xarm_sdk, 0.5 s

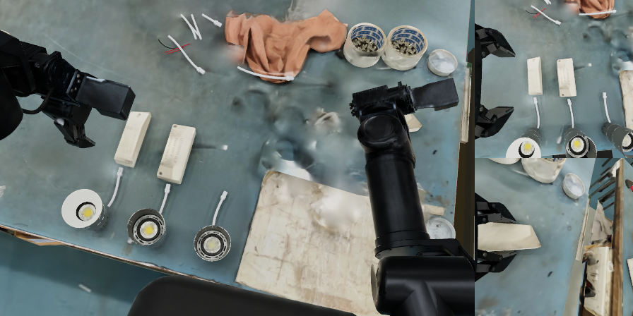R 627 -261 17, 32 -41 -85, -92 -34 -18, 47. L 419 328 154, 12 -14 -98, -99 9 -13, 84. Camera 129 14 847, 37 6 -93, 22 -98 2
right.set_servo_cartesian([626.9, -260.8, 16.6, -167.8, -29.3, -75.6])
right.set_gripper_position(372)
left.set_servo_cartesian([419.4, 327.6, 153.6, -172.5, -7.3, -96.2])
left.set_gripper_position(670)

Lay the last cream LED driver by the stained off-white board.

right.set_servo_cartesian([627.5, -259.9, 65.5, -167.6, -29.3, -75.6])
right.set_gripper_position(7)
left.set_servo_cartesian([419.3, 327.5, 153.6, -172.5, -7.2, -96.2])
left.set_gripper_position(673)
